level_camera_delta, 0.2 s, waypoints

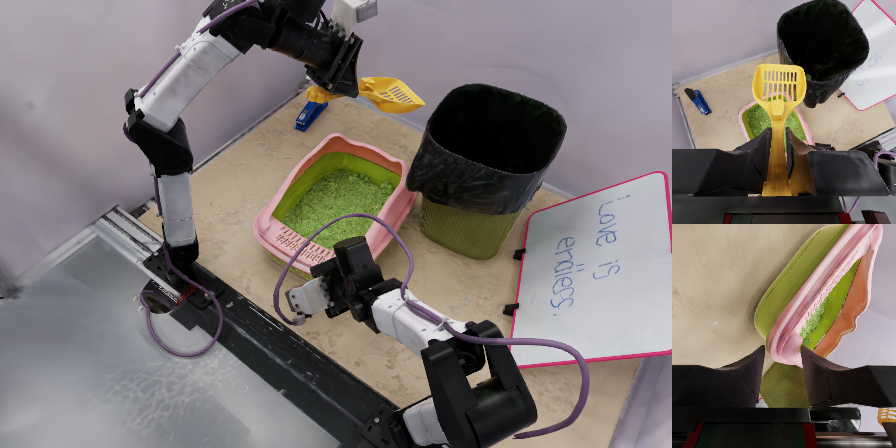R 20 843 563, -34 70 63, -34 -71 62, 52. L 25 532 756, 72 59 37, 50 -6 -86, 22. Camera 938, 0 78 63, 100 0 0

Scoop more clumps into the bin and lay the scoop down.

R500500500500500500493 L474534491490486510478
